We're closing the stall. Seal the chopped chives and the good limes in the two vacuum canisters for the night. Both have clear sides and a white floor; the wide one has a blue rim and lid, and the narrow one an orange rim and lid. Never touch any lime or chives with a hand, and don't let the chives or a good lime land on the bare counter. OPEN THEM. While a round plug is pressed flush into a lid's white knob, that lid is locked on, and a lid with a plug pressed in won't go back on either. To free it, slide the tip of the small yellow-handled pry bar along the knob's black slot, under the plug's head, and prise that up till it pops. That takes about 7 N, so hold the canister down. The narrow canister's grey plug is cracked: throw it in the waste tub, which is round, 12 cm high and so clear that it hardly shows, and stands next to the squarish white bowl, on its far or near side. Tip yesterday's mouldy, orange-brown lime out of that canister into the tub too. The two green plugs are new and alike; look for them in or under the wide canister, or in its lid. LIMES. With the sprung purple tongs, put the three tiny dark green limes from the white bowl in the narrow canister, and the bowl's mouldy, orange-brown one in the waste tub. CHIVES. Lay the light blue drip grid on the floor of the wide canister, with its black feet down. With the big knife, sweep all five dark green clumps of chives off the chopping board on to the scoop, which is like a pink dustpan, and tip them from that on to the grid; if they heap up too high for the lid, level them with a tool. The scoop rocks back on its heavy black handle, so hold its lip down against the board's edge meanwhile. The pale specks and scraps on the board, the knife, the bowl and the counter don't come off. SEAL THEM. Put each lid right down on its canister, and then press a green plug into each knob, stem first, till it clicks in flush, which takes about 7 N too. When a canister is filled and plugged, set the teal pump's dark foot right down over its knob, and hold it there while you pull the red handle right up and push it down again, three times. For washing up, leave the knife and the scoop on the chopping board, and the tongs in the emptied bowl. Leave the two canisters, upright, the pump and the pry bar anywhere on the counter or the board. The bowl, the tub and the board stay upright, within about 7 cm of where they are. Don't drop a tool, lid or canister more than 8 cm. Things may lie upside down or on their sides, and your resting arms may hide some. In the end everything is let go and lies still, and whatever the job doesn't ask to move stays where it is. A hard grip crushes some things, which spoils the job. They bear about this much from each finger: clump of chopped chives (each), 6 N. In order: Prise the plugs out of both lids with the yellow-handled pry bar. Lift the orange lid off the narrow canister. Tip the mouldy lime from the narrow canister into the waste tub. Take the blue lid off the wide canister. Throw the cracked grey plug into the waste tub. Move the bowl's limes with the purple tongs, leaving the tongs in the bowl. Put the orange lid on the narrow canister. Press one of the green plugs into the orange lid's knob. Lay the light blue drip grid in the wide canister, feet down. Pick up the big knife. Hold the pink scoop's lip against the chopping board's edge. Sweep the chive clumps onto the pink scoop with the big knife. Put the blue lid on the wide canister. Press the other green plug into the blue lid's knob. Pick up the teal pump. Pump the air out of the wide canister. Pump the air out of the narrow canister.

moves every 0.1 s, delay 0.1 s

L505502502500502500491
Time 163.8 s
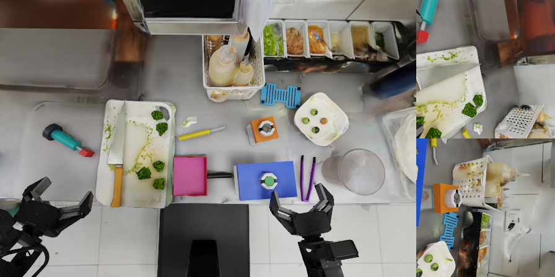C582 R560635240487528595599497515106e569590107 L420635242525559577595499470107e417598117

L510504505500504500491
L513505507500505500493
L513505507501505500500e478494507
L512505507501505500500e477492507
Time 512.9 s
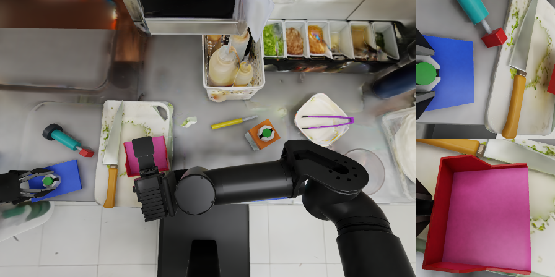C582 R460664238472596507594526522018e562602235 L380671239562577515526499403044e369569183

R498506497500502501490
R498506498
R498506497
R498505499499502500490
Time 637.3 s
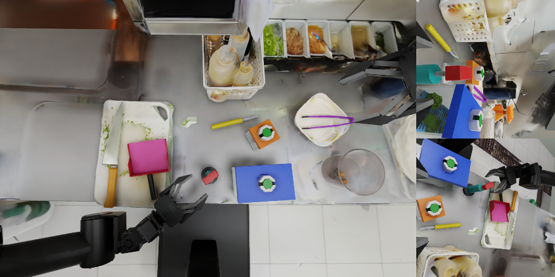C582 R569594277431571484478500598069e627559203 L499649237578514561561501421062e384600194

L497485498500500500507
L497485498500500500505
L497486498
L497485498
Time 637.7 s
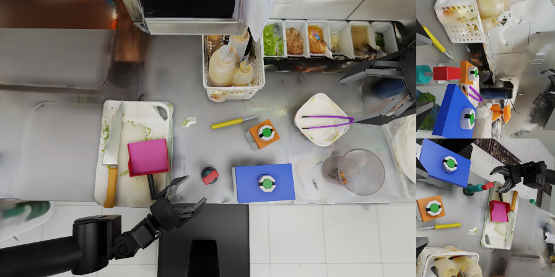C582 R569594277431571484478500598069e627559203 L498643236578515561561500421068e381597193

L497485498
L498490499
L499496500
hold
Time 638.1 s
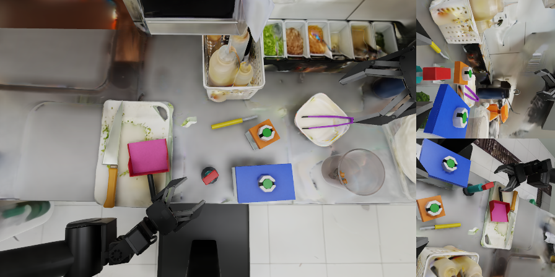C582 R569594277431571484478500598069e627559203 L497639235578514561561500421068e379594193

hold
hold
hold
hold
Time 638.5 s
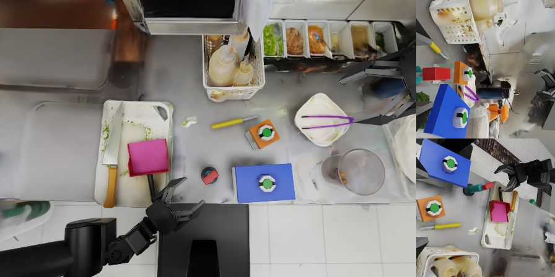C582 R569594277431571484478500598069e627559203 L497639235578514561561500421068e379594193

hold
hold
hold
hold
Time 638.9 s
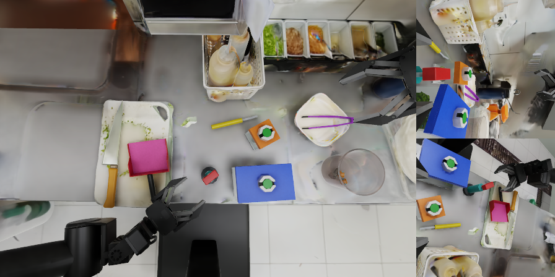C582 R569594277431571484478500598069e627559203 L497639235578515561561501421068e379594193

hold
hold
hold
hold
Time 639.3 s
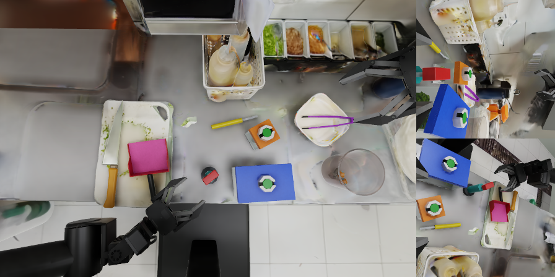C582 R569594277431571484478500598069e627559203 L497639235578515561561501421068e379594193

done
